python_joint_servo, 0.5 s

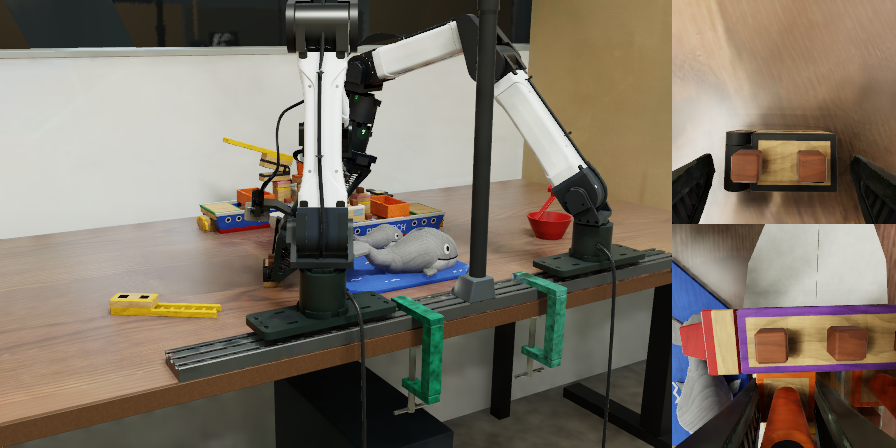R joints 28 128 111 -64 -13 -60, 397 9 105, 3 27 -96, 100 0 3, 31. L joints -31 98 45 -41 -29 -98, 249 206 28, 20 45 -87, 92 -39 1, 87. Camera -784 651 379, 86 -46 -24, -47 -88 0
right.servo_j([0.487, 2.236, 1.945, -1.119, -0.231, -1.052])
right.gripper.move(0.031)
left.servo_j([-0.534, 1.705, 0.794, -0.716, -0.510, -1.709])
left.gripper.move(0.087)

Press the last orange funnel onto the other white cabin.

right.servo_j([0.487, 2.225, 1.899, -1.094, -0.246, -1.047])
right.gripper.move(0.019)
left.servo_j([-0.514, 1.732, 0.775, -0.670, -0.515, -1.678])
left.gripper.move(0.088)
